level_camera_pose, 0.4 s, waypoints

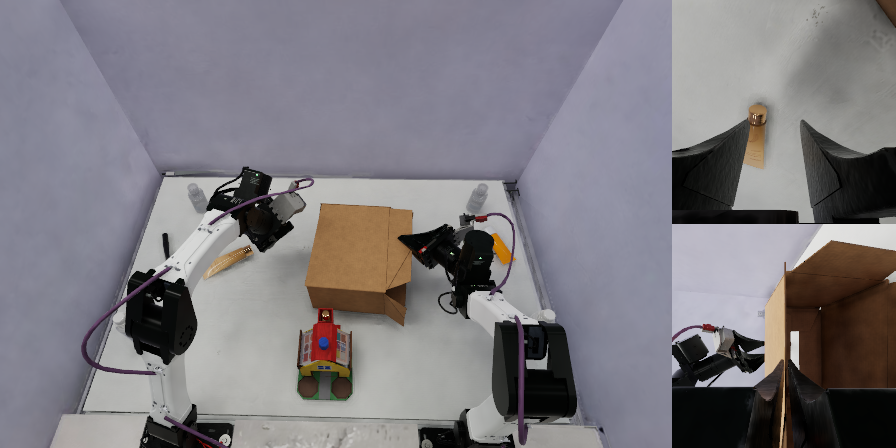R 161 808 510, -54 21 81, 32 95 -4, 3. L -190 863 550, 23 88 41, 59 21 -78, 49. Camera 980, -1 83 56, 100 1 0
R540702378446521581532595496003 L452716387523588541559521422049

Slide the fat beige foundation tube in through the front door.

R544689376455534582552585492000 L442719390487596526547529417049
